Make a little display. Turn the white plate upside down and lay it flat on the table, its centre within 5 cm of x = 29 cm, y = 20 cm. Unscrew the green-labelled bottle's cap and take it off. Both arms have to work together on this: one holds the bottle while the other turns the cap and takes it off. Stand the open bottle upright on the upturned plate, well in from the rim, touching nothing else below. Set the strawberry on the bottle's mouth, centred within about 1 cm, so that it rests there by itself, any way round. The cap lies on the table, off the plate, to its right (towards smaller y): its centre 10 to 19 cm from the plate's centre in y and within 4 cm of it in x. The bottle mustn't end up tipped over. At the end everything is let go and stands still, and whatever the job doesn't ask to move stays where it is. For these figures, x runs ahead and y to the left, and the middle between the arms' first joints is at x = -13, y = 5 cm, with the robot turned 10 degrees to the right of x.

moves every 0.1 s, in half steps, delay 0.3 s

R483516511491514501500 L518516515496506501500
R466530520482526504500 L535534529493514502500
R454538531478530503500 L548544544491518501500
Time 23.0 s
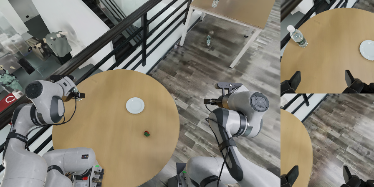C559 R609705355501587549600503494090e589657206 L408707368504589545600498496089e420654220

R460532531479532506500 L545540543492516499500
R462532525479532506500 L543536536492516499500
R459534526479530506500 L543538536491516501500
R459534528480530504500 L547540537491518501500
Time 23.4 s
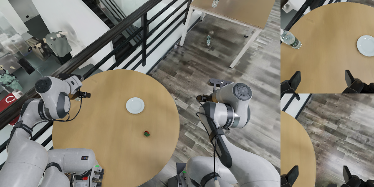C559 R602711359506593537597504476090e586648216 L415714373507591540599499486089e416647228

R459534526478532503500 L546540539491518501500
R457534526477532505500 L545540536489516501500
R456532529479530506500 L543540534489516501500
R459534528479530506500 L545540535491518501500
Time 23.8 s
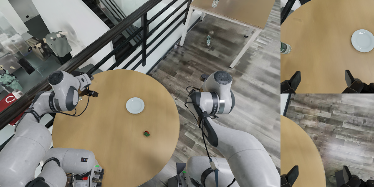C559 R594719364509597521588502453090e583637232 L424723380510594532596498473089e413638242

R457534526480530504500 L545542535492518499500
R457532527479530506500 L546544533490518499500
R459532528479532506500 L546544533489518501500
R459534528477532505500 L547544531491518501500
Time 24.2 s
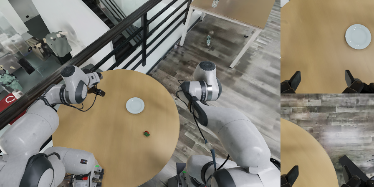C559 R585727370508600504575496434090e582631251 L434731387513596524592497461089e412631259

R457534527477530505500 L545544528491518501500
R455534527479530506500 L544546526489520501487
R457532527479530506500 L546546526489520501487
R457532526479530506495 L547548523487520500479
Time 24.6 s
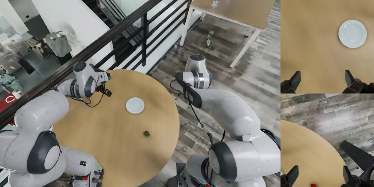C559 R576734375503599487558487420090e584629271 L443741392515598515586495449089e415628276

R455532527479530506495 L547548518489520501490
R457532527479530506492 L546548514487520500480
R455532527479532506500 L547550510487520502489
R454532529477532505492 L545552505487522502478
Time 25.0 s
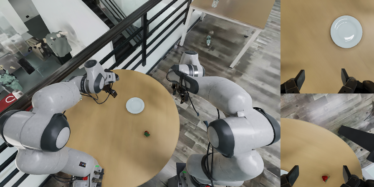C559 R567742380495596472540476411087e588631289 L452751397515599504577491437071e419629292

R457534527479530506500 L544552502489522502487
R456532529479530506492 L541552493489522501474
R455532527479530506495 L541552491487522500483
R455532527479530506491 L541554491487522502473
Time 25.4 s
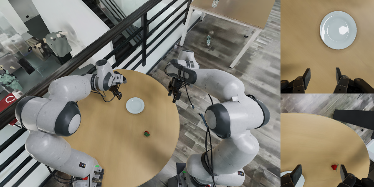C559 R558749386483590460519463409078e591637306 L462763398513599493567486427051e425633305

R454534529479530506495 L542554493487522502479
R457534527479530506491 L538556494489520502474
R456532529479530506494 L530558491489520502484
R456532529479530506490 L521556494489520502484
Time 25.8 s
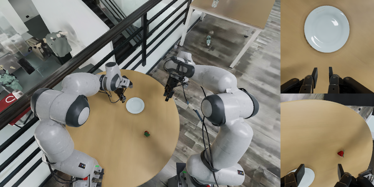C559 R549757391469582452500450413068e593646319 L470774395511598482554479418022e430638316

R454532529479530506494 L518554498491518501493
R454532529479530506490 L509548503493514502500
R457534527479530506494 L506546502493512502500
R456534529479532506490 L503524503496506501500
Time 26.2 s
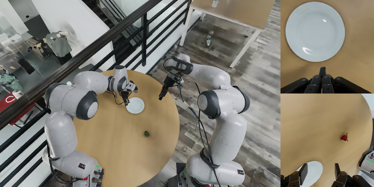C559 R540764397455573449483437424057e594656329 L476786393506596473541473413000e435646326

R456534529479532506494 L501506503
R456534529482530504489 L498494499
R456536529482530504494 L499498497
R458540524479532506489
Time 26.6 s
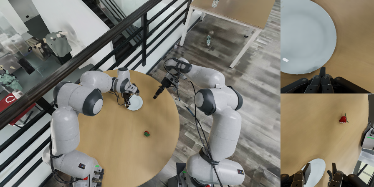C559 R531771402440563450470425441045e594665336 L477794394503595469536470412000e437651332

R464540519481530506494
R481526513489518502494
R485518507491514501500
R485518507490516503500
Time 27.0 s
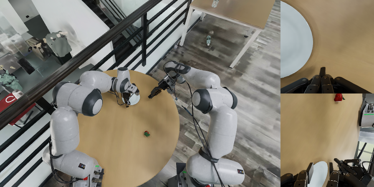C559 R522780408428554457461417461034e594673341 L477793393503595469536470412000e437651332

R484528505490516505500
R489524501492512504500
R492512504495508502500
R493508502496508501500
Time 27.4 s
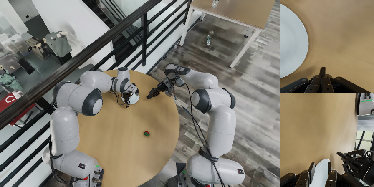C559 R519785409422549462459413473030e595676343 L477793393503595469536470412000e437651332

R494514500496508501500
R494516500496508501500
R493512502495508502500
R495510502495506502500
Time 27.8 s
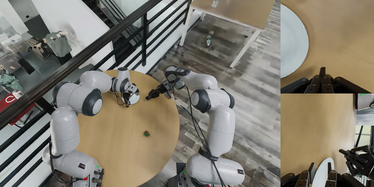C559 R517788409419547465458412479030e595679344 L477793393504595469536470412000e437651332

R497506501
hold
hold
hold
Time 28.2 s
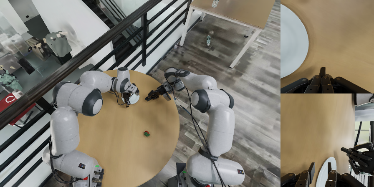C559 R516791409417545467458411484030e595680344 L477793393504595469536470412000e437651332

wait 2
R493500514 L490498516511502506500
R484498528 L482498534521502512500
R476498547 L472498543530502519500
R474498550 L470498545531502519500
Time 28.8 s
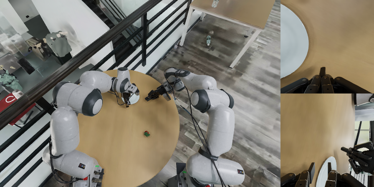C559 R516790410417545467458411484030e595681345 L477793394503595470536471411000e437651332

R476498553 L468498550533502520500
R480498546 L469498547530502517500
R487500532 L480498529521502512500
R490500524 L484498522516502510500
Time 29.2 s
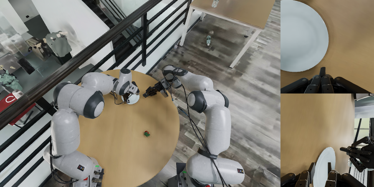C559 R511790419417545468458411484030e593687347 L472793404492599490537494407000e440649329

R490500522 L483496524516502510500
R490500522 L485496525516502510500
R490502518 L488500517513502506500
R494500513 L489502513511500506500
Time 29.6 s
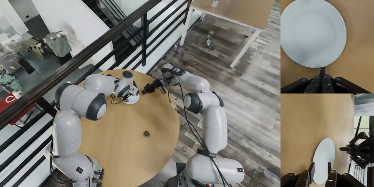C559 R508789426417545467458410484030e590695348 L468793411483598505535511407000e442649327

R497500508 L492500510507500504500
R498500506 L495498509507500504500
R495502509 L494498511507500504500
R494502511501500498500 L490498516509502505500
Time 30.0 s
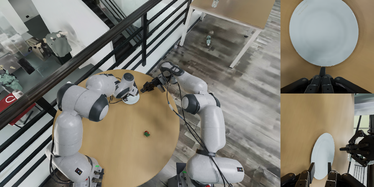C559 R507789429417545467458410484030e588699349 L466793414479597513534520408000e444649327

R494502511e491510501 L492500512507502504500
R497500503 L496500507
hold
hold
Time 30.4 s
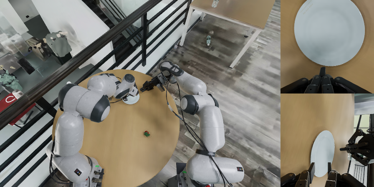C559 R506789431417545468458411484030e587702349 L465792416476596517533525409000e446650326

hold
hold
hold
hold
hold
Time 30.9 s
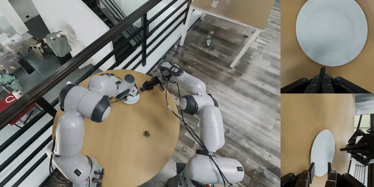C559 R506789431417545468458411484030e587702349 L465792417476595518533526409000e446650326

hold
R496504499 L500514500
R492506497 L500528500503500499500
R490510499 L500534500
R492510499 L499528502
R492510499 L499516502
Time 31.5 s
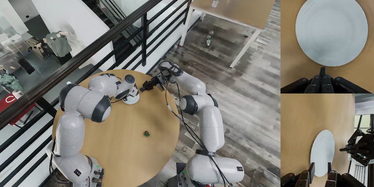C559 R505789431417545467458411484030e586702349 L465794417476595519533526409000e447650327

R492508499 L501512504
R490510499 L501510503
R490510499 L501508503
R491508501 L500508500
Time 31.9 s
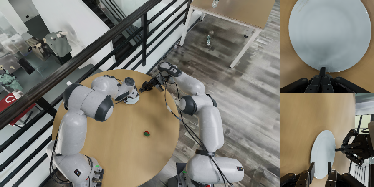C559 R503790430417545467458411484030e585703349 L465799417476595520533527409000e449653329

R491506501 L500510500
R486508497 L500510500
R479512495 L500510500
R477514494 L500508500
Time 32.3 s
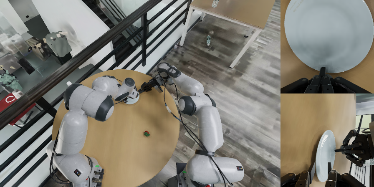C559 R502792430417545467458411484030e584704349 L465800417476595520533527410000e449654329

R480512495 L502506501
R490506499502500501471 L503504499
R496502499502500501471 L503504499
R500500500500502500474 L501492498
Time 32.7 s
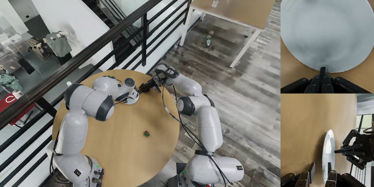C559 R498794429417545467457411484030e583705349 L465801417476595520533527410000e449654330

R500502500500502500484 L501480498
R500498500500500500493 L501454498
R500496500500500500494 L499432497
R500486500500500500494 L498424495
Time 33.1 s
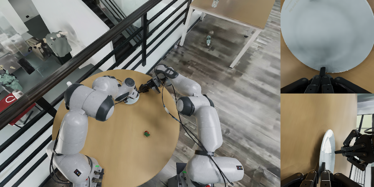C559 R497794428417545467458411484008e582705349 L465800417476595520533527410000e449654329

R500480500 L498438493
R502478501 L499454496
R503486499 L499470497
R501476498 L499454496
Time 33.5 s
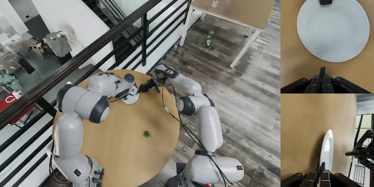C559 R497793428417545467458411483007e583704349 L465788417476595520533528410000e445648324

R501462498 L499436496
R500468500 L499448496
R499486497 L498480495
R499504497 L499510496
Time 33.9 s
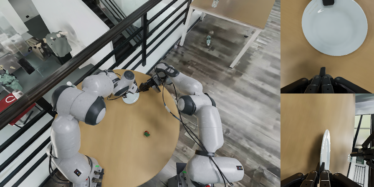C559 R497789428417546467458411483005e583701349 L465780418476595520533528410000e442644321

L503504499
R499492504 L500492500
R498494499 L501494498
hold
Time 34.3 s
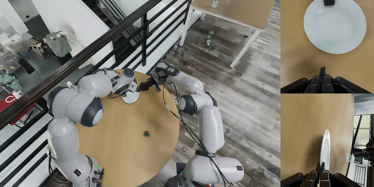C559 R497787428417546467457411483005e583698349 L465776417476595520533527410000e441642318

hold
hold
hold
hold
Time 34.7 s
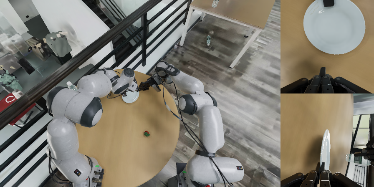C559 R497786428417545467458411484005e584698349 L465775417476595520533527410000e440642318

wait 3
R496488494510494501496 L478484497503498497500
R492478487520488505496 L456466491505496491500
R488468479528484505496 L440456490509494486500
R487470476532482507496 L441458488509496486500
R489472475532482507496 L450468487508496488500
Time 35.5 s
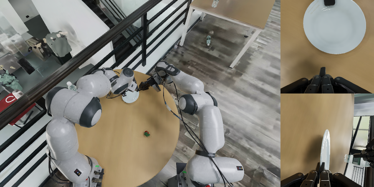C559 R496784428417546467460411478005e584696348 L463773417477595520535527410000e438641317

R489470477532482507496 L451468489508494488500
R489470477532484507496 L446464490509494486500
R487470476532484507496 L444464489509496486500
R488474475532482507496 L445468488509496486500
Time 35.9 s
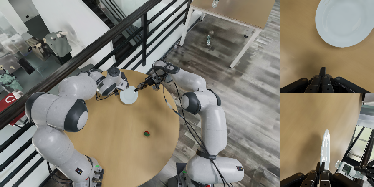C559 R493777423419549467470417453005e584686346 L451765414485596525541529414000e428634308

R489474477532482507496 L447470488509494486500
R489476477532482507496 L445472488510494484500
R488478475532482507496 L443470487510496484500
R486480474532482507496 L441472486512496485500
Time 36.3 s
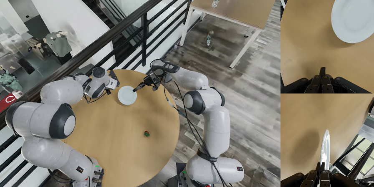C559 R490771418420552468482430431005e584677343 L439757412493595531548530418000e419630298

R487482476531482508496 L443474489512494485500
R487484476531482508496 L443478489510494484500
R487486476532482507496 L441478488510494484500
R485488476532484507496 L443480489510494482514
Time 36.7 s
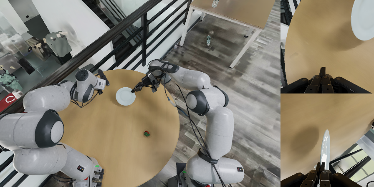C559 R487766413422555470496448415005e585669339 L426751410502592538555531422000e411629289

R484488473532484507496 L441484488512494483510
R486490474533482509496 L441490488513494481516
R486492474533482509496 L438492489513492481507
R483494475531484508496 L441498488513492481516
